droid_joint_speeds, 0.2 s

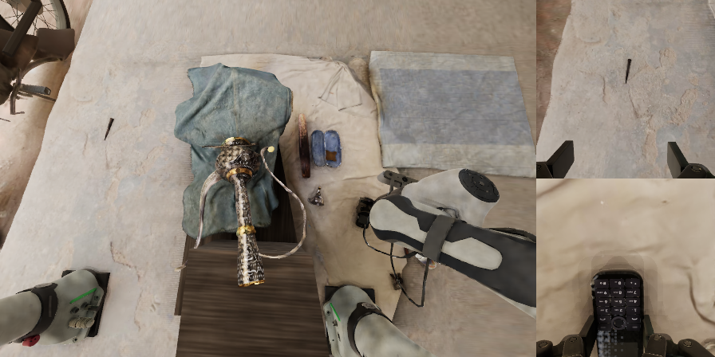R joints -6 5 -6 -161 5 157 0, 321 -541 21, -14 5 -99, -30 -95 -1, 46. L joints 4 -63 5 -162 1 126 7, 353 525 390, 47 0 -88, 1 -100 1, 88. Camera 298 -197 685, 20 3 -98, 5 -100 -2

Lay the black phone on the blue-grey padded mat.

[-0.08, -0.30, 0.07, 0.00, -0.08, -0.31, 0.06, 0.93, 0.00, 0.00, 0.00, 0.00, 0.00, 0.00, 0.00, 0.00]
